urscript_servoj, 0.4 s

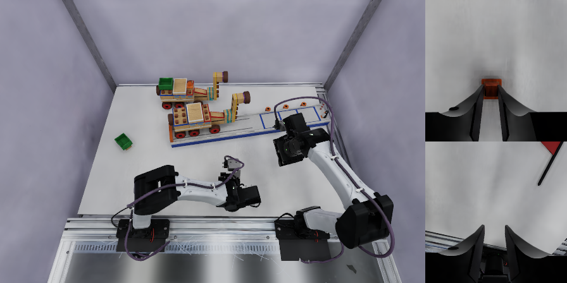R joints 16 70 59 -60 0 -1, 226 -241 137, 33 9 -94, 28 -96 1, 29. L joints -80 109 67 -37 -49 -75, 167 -29 38, 76 1 -65, 2 -100 0, 20. Camera -173 15 960, 51 2 -86, 1 -100 -2
servoj([0.2727, 1.2264, 1.0358, -1.0454, 0.0050, -0.0101]) # right
rq_move(166) # right
servoj([-1.3884, 1.9069, 1.1660, -0.6449, -0.8483, -1.3092]) # left
rq_move(195) # left

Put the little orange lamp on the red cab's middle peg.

rq_move(164) # right
servoj([-1.2661, 1.6564, 1.3023, -0.9245, -0.7969, -1.1457]) # left
rq_move(255) # left
